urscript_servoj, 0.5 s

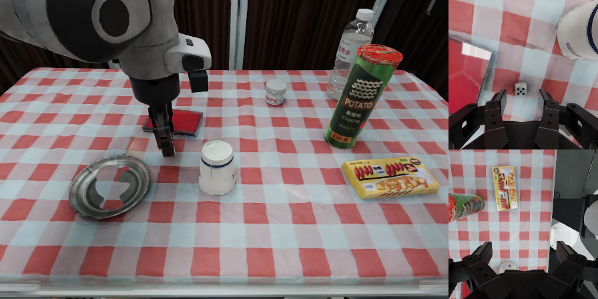R joints -1 -39 1 -154 -1 112 44, 321 -253 303, -5 -2 -100, -100 -2 5, 85. L joints -8 18 -12 -142 11 159 5, 438 78 43, -1 1 -100, -98 -19 0, 44. Camera 90 -23 377, 69 -2 -72, -2 -100 2
servoj([-0.0116, -0.6887, 0.0112, -2.6929, -0.0102, 1.9532, 0.7654]) # right
rq_move(0) # right
servoj([-0.1346, 0.3099, -0.2123, -2.4792, 0.1872, 2.7710, 0.0828]) # left
rq_move(124) # left

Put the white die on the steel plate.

servoj([-0.1528, 0.3703, -0.1896, -2.4559, 0.2103, 2.8066, 0.0617]) # left
rq_move(123) # left
